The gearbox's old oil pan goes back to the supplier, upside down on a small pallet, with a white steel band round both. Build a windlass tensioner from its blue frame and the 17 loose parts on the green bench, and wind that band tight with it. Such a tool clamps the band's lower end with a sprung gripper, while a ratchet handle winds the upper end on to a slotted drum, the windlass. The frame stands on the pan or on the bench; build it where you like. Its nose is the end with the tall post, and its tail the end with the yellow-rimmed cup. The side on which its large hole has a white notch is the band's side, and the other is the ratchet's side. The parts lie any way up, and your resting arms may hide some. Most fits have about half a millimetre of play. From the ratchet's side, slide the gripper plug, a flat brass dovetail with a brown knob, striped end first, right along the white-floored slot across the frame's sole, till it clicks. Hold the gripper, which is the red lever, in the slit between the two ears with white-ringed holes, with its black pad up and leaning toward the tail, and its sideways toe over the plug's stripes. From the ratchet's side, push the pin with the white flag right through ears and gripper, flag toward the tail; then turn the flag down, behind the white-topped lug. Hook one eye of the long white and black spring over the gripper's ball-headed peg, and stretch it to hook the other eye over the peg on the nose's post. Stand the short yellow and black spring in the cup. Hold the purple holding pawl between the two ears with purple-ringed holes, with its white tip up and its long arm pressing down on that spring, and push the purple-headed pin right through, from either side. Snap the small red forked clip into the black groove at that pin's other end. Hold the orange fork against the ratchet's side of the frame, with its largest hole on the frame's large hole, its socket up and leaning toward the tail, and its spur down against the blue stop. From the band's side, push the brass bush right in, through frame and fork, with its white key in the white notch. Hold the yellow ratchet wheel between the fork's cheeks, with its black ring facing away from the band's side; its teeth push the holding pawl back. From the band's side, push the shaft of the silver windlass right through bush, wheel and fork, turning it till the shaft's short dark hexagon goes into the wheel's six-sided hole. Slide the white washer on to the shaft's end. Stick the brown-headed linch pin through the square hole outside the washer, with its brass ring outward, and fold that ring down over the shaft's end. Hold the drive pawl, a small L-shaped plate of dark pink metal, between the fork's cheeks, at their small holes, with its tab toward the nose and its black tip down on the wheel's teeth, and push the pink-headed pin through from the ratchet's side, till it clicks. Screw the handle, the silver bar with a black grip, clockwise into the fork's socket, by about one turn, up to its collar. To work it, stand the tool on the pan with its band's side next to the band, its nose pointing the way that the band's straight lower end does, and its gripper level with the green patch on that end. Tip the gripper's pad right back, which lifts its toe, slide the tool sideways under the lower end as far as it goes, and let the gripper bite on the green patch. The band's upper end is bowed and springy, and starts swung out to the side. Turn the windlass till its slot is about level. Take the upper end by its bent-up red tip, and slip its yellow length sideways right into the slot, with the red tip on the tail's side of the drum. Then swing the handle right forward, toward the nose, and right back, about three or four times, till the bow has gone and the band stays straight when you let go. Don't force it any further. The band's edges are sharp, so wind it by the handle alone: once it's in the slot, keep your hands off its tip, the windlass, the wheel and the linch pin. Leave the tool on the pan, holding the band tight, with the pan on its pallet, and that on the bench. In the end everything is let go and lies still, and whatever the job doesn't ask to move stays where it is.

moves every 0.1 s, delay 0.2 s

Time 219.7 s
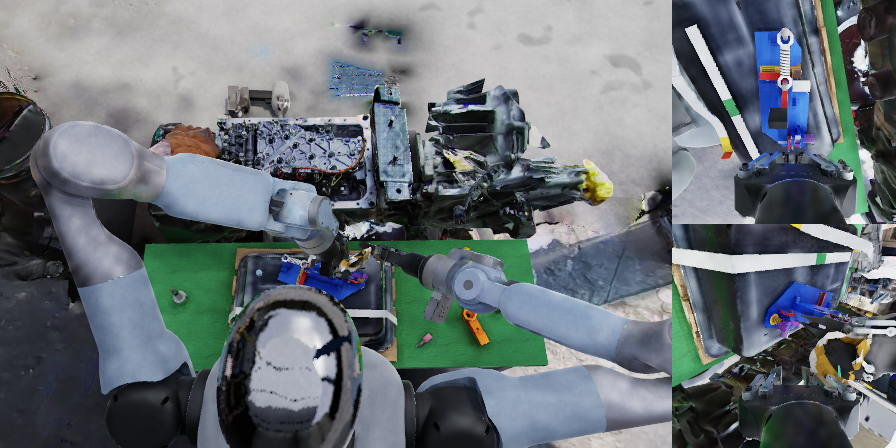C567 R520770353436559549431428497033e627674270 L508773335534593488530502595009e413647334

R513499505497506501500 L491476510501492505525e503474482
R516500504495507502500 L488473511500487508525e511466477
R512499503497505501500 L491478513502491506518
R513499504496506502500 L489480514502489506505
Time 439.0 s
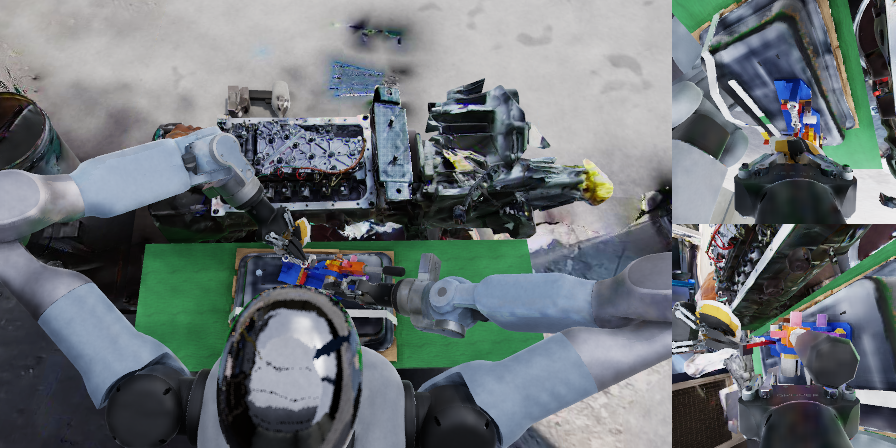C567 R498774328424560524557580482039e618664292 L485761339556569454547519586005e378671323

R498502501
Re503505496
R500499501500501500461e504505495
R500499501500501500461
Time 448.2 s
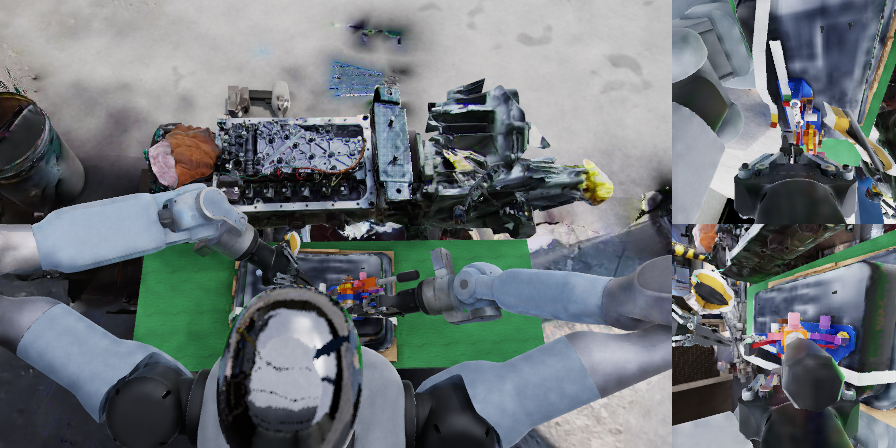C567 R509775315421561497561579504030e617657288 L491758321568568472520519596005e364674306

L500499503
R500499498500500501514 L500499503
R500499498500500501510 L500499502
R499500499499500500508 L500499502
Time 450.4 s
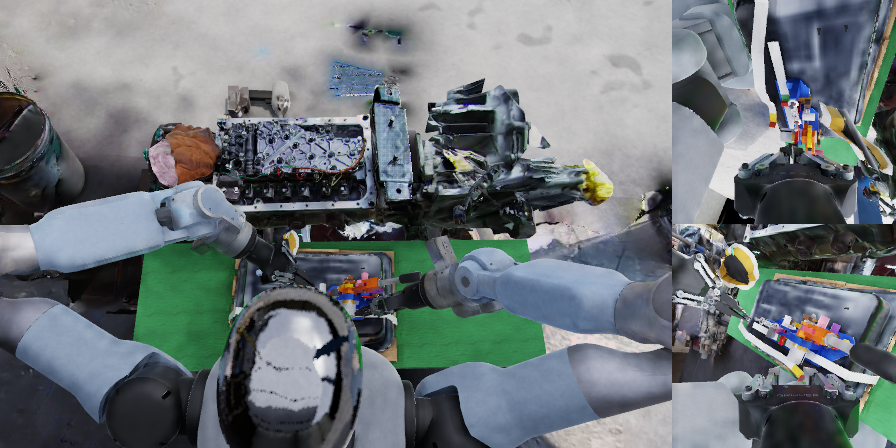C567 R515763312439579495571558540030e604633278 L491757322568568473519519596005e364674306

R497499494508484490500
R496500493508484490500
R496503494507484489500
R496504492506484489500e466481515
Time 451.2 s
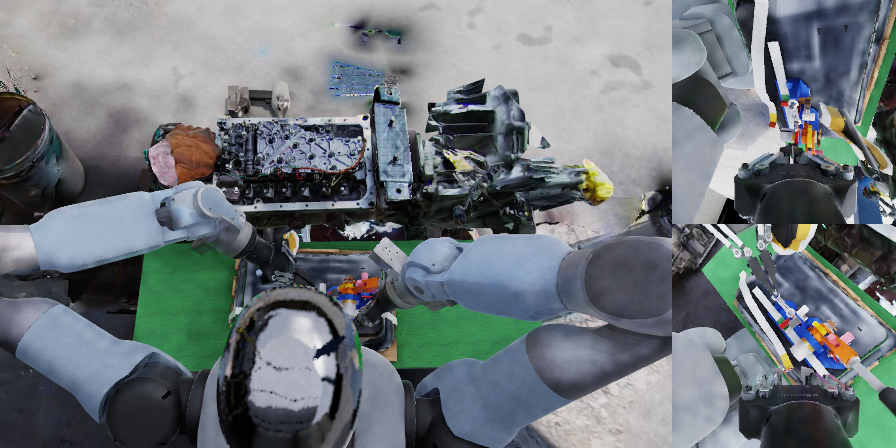C567 R513765309469595494557523579028e580618287 L491757322568568473519519596005e364674306

R497510492504484489500
R497511493504484488500
R498512491503484488500
R497512493503485488500e470506525
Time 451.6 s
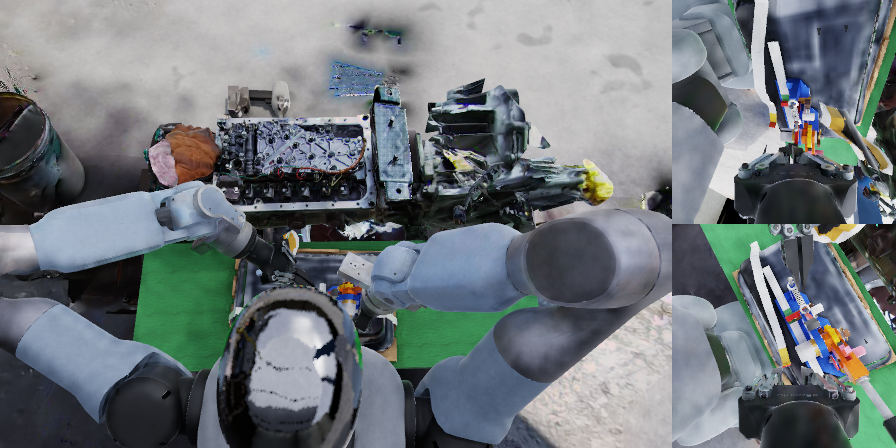C567 R512769307486599496540510591028e566615294 L491757322568568473519519596005e364674306

R498507496502491493500e493510521
R496506496500495497500
R499507498501496497500
R500508499501496497500e497510517
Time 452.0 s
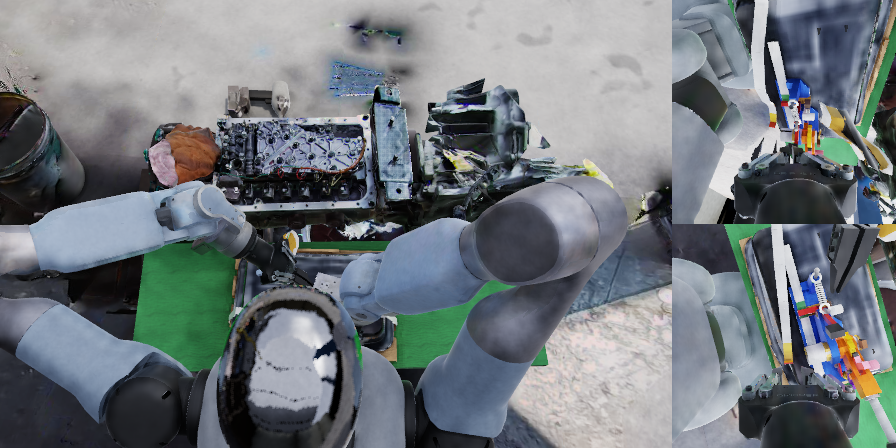C567 R512772305498600498527503596028e556617302 L491757322568568473519519596005e364674306

R499506499500497498500e505512517
R498506498500498498500
R499505499501498498500
R499505498500498498500e500509512
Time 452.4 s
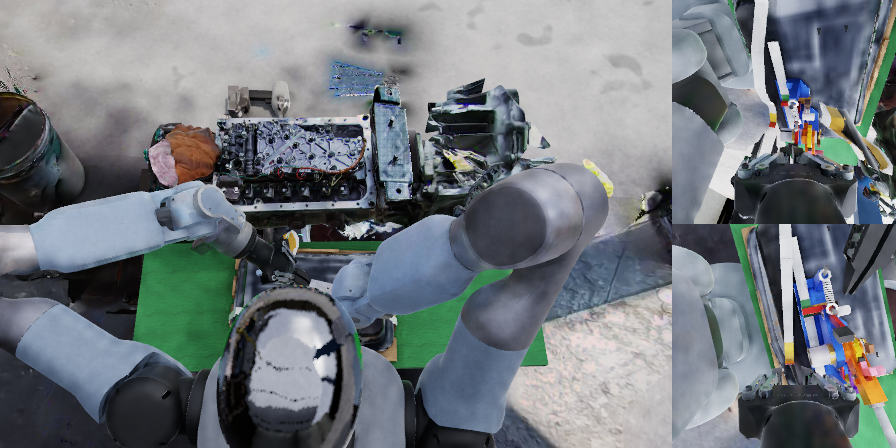C567 R512775304502600499523500597028e555620307 L491757322568568473519519596005e364674306

R499505499500498498500e504511513
R498503499
hold
hold
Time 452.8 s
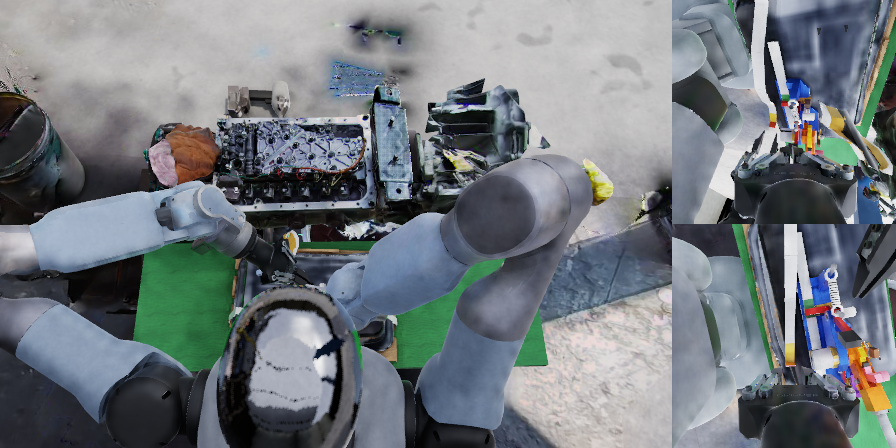C567 R512777304505600500521500598028e554623311 L491757322568568473519519596005e364674306

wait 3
R501504500500500501500
R501508500500500502500
R502509498500501502500
R502507497499501502500e514513511
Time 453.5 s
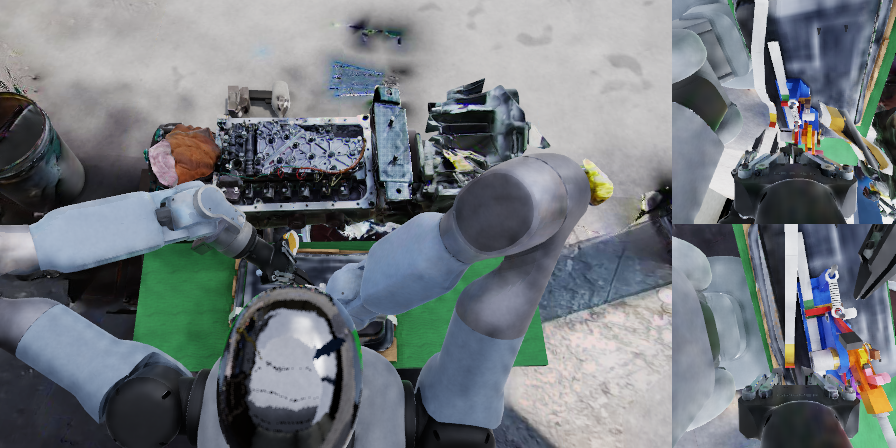C567 R511778305503600500521499598028e555624313 L491757322568568473519519596005e364674306

R502506497e516513510
R501506497
R501505498
R500505500
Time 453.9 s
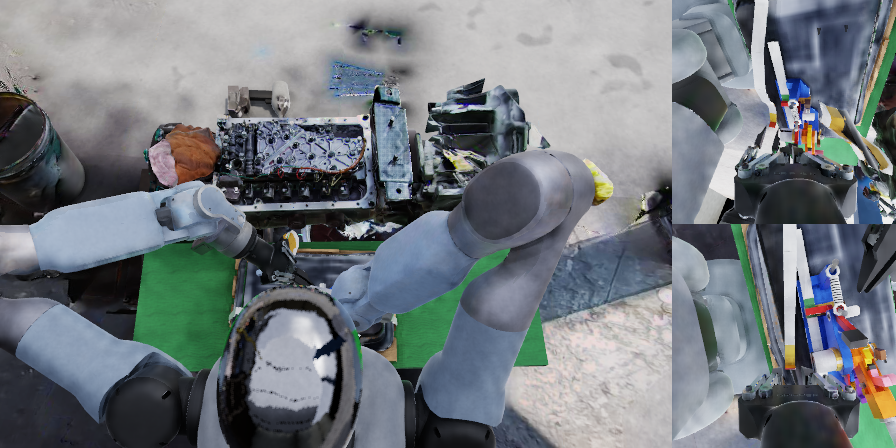C567 R512781304502600499522501598028e558628316 L491757322568568473519519596005e364674306

R500504500e506508506
R500502500e507506505
hold
R500500500500500501472
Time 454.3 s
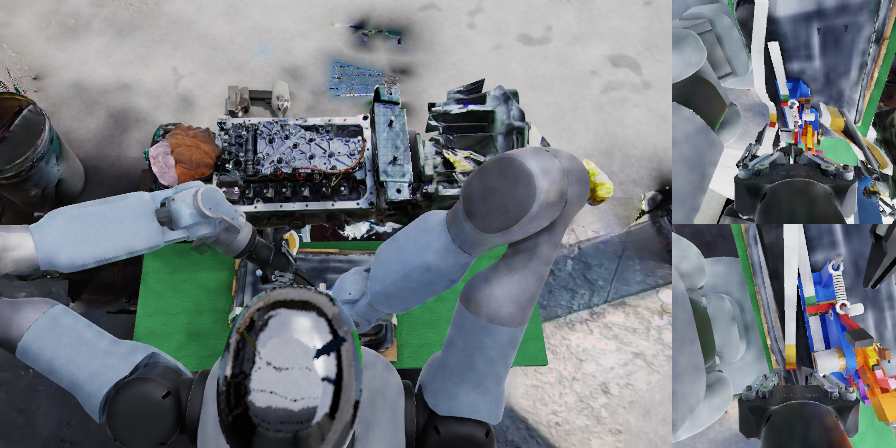C567 R512782304502600499522501598028e558630318 L491757322568568473519519596005e364674306

R500500500500500500472
R500500499500500500482
R500500499500500500486
R500500499500500500486
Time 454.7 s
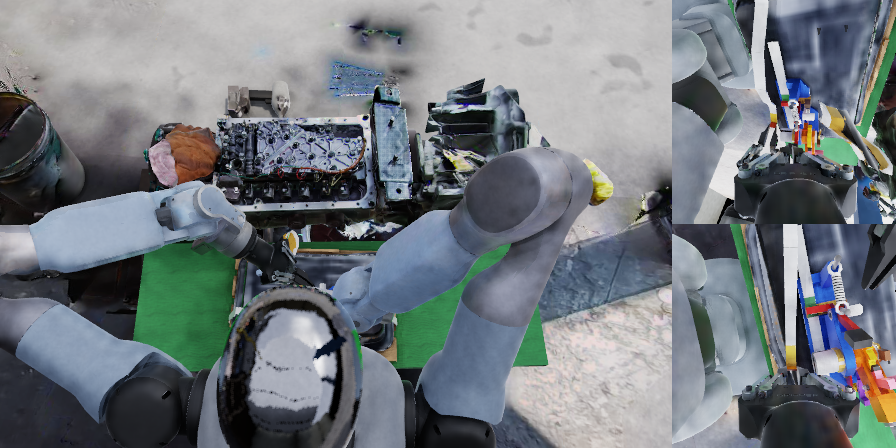C567 R512782304502600499522500598015e559630318 L491757322568568473519519596005e364674306

R500500499500500500486
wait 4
R501495499
R502490499
R502487500500499499490
R503486500
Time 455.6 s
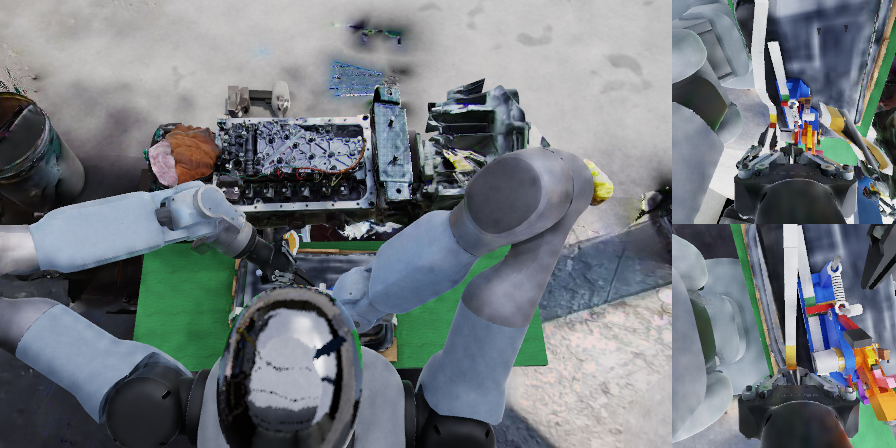C567 R512781304501600499522500598015e560629317 L491757322568568473519519596005e364674306

R502486500
R502487500501500499490e497483481
R502488504501498499490e493483482
R503489508501496499490
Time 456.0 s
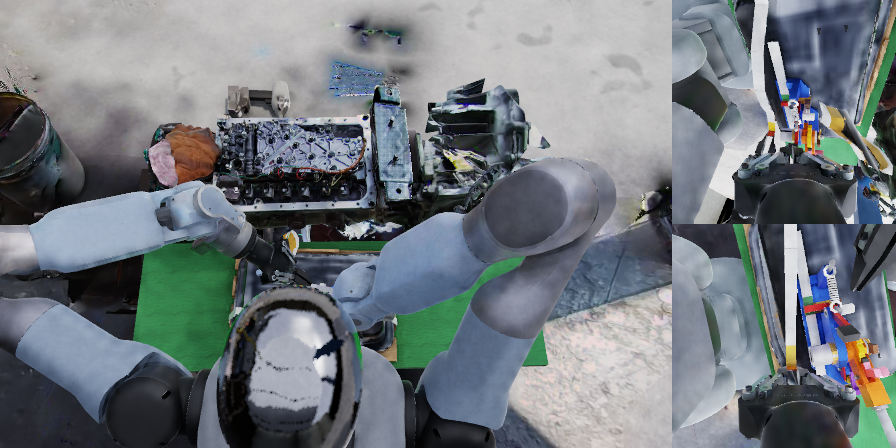C567 R513775304503600499521500598015e562625311 L491757322568568473519519596005e364674306

R503493509
R501497509500498500490
R501498509e490491491
R501498508501499500490e486489489
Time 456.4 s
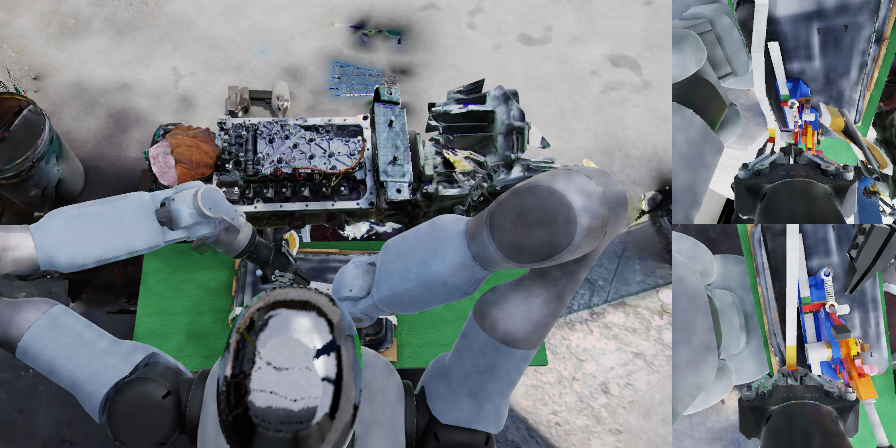C567 R514773306504600500516500599015e561621306 L491757322568568473519519596005e364674306

R502497508501498499490
R501498506
R500499504
R500499503
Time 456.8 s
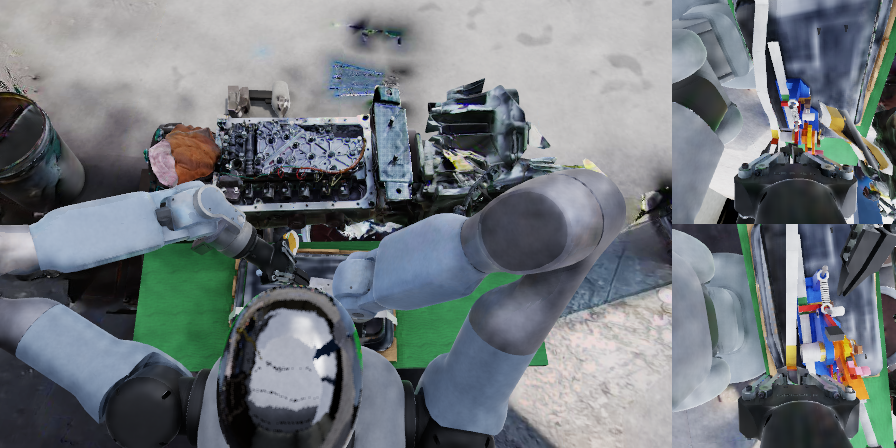C567 R514772308504600500514500599015e559619304 L491757322568568473519519596005e364674306

R500499502
R500500502
R500500503
R500499502
R500499502
R500500502
R500500502
R500500502
R500499502
R500499502
R500500502
R500500502
R500500502
R500499502
R500499502
R500500502
R500500502
R500500502
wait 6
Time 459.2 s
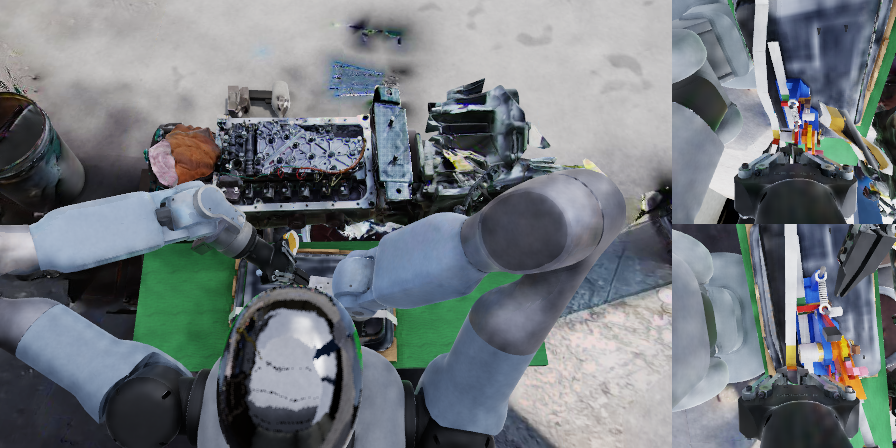C567 R514772308504600500515499599015e559619304 L491757322568568473519519596005e364674306

R500500501500499500490
R501500502499498500490
R501500502499498499490
R500500501e489495496
R499500501499498500490e488494495
R500500502
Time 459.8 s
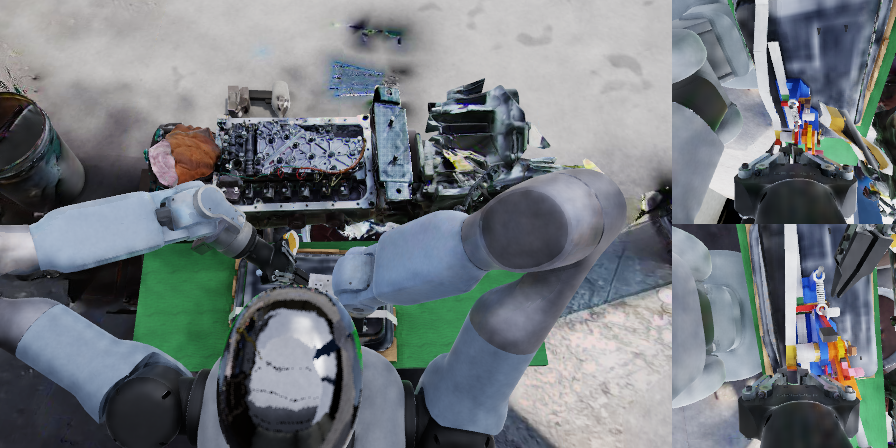C567 R514772310505600500512500599015e559619304 L491757322568568473519519596005e364674306

R501500501
R501500501500499500490
R500500501
R500500502500498500490
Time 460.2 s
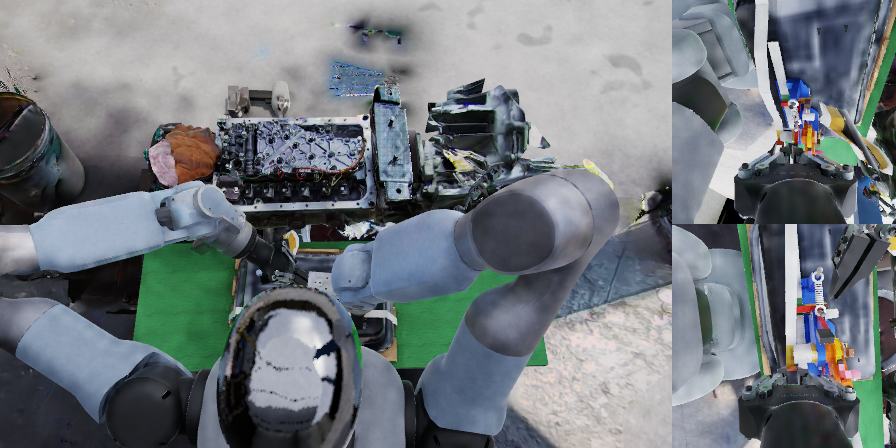C567 R515772311505600500510500599015e556618304 L491757322568568473519519596005e364674306

R500500502e495498498
R500500502e495497498
hold
hold
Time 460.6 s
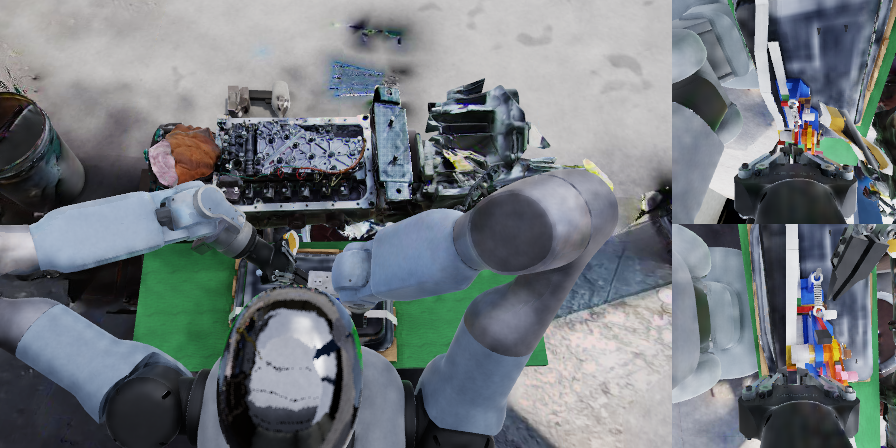C567 R514772312505600500508500600015e556618303 L491757322568568473519519596005e364674306

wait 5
R500500502500498500490
R500500504
R500500504500498500490
R500500504
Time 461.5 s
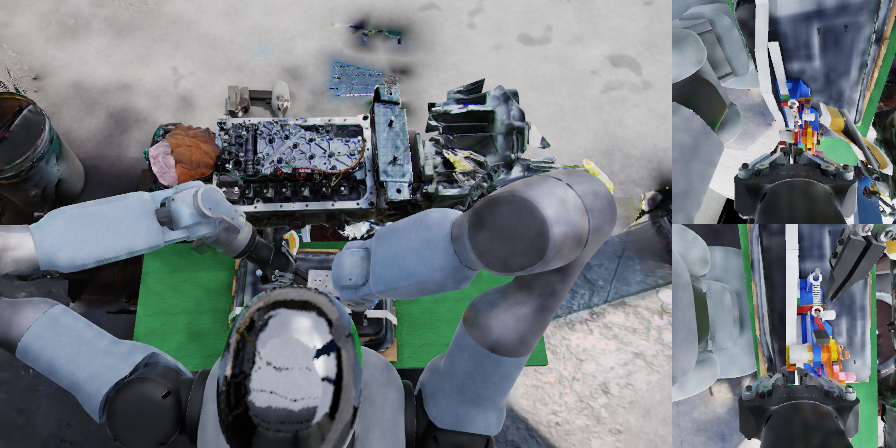C567 R514772313505600500507500600015e555617303 L491757322568568473519519596005e364674306

R500500505500498499490
R500501505e495500501
R499501505500498500490
R500500506500497500490
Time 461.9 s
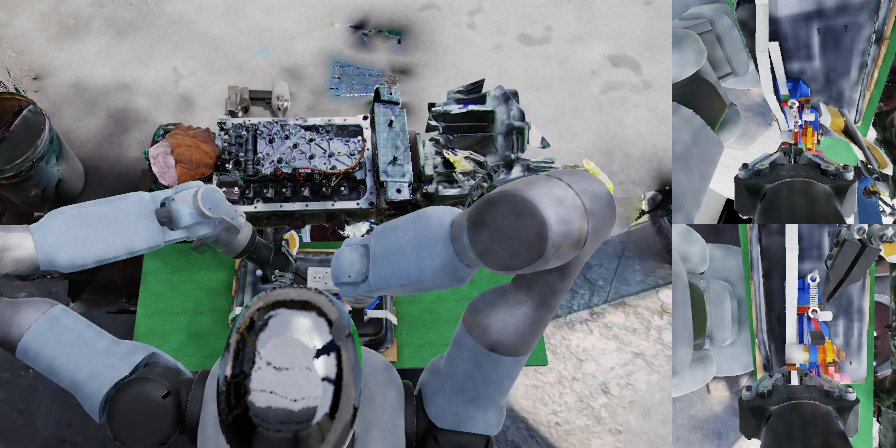C567 R515772314506600500504500600015e555617303 L491757322568568473519519596005e364674306

R500500506
R500500505500498500490
R500500503
R499500503
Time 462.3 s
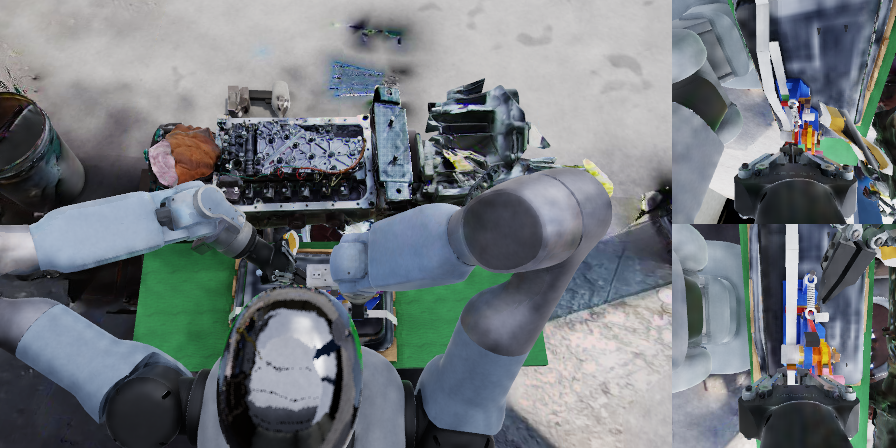C567 R515772316506600500501500600015e554617304 L491757322568568473519519596005e364674306

R499500503
R499500503
R499500503
R499500503
R500500500
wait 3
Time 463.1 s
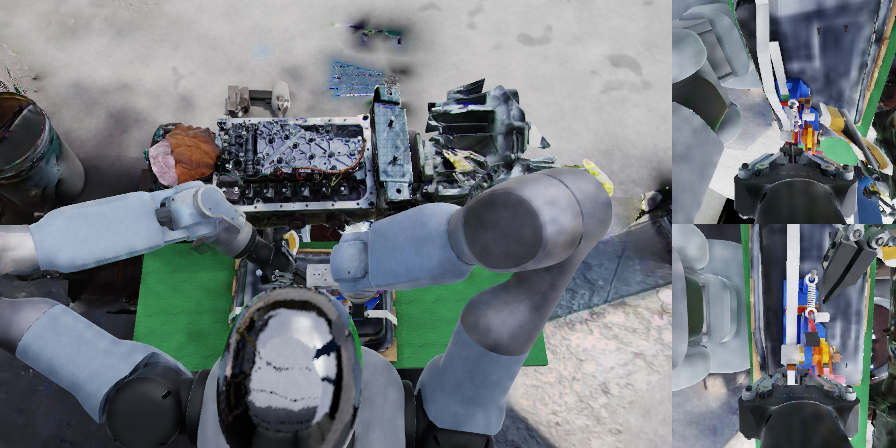C567 R515772316506600500501500600015e554618304 L491757322568568473519519596005e364674306

hold
R500500500500500500514
R500500500500500500512
R500500500500500500510
hold
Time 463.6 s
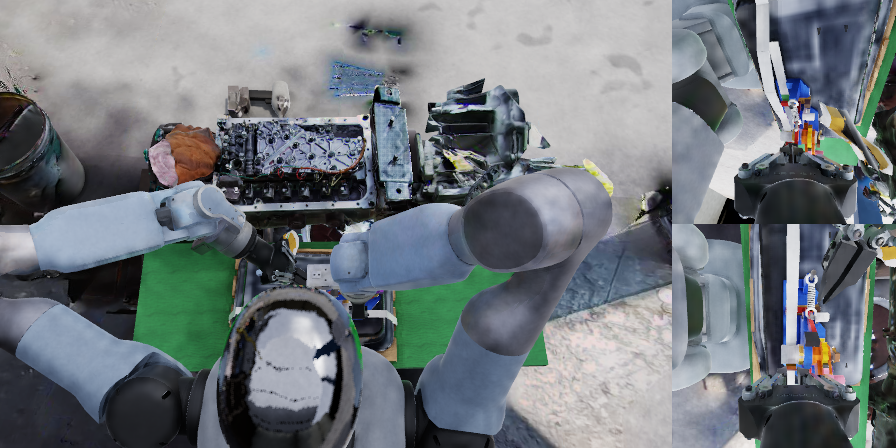C567 R515772316506600500501500600023e555618304 L491757322568568473519519596005e364674306

hold
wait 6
R502492499
R505484499
R511473501501500502500 L517488499502500506500
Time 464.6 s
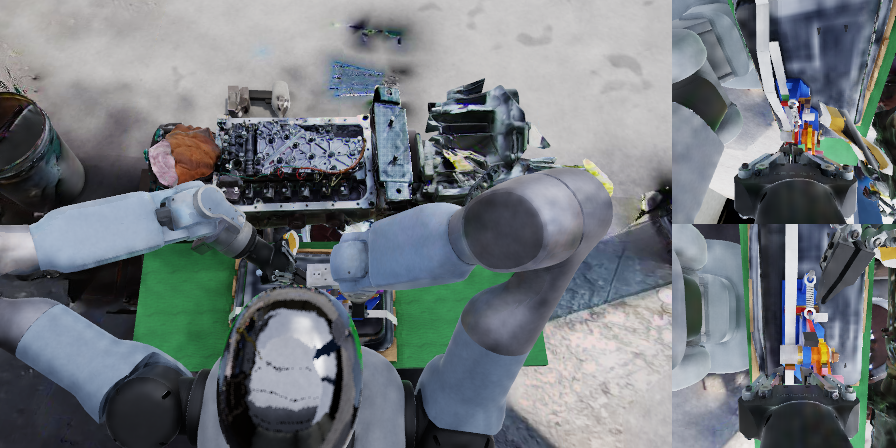C567 R515771316506600499501501600026e557616301 L491757322568568473519519596005e365672307

R517467499501500504500e525480446 L535476499503500512500
R527465496501501508500e536482428 L543466499505503513531
R536464495502501510500 L541466503505502512531
R536473492502502510500 L537470509504501508522e553446519
